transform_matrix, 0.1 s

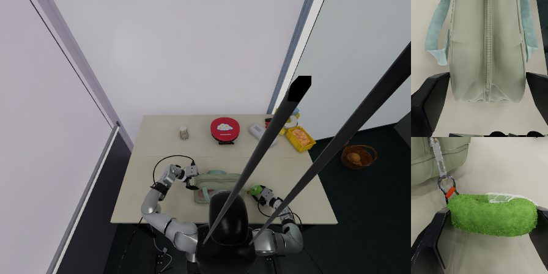R 298 -208 39, 70 62 -36, 71 -66 24, 61. L 292 123 156, 2 -71 -71, -100 -5 2, 77. Camera -115 50 1042, 62 4 -78, 4 -100 -2
right matrix: 0.089 0.712 0.696 0.298 0.427 -0.659 0.619 -0.208 0.900 0.242 -0.363 0.039; gripper: 0.061
left matrix: 0.046 -0.999 0.023 0.292 -0.707 -0.049 -0.706 0.123 0.706 0.016 -0.708 0.156; gripper: 0.077

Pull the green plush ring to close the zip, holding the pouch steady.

right matrix: 0.108 0.710 0.696 0.294 0.441 -0.662 0.606 -0.213 0.891 0.241 -0.384 0.035; gripper: 0.021
left matrix: 0.046 -0.999 0.023 0.293 -0.706 -0.049 -0.706 0.123 0.707 0.016 -0.707 0.156; gripper: 0.036
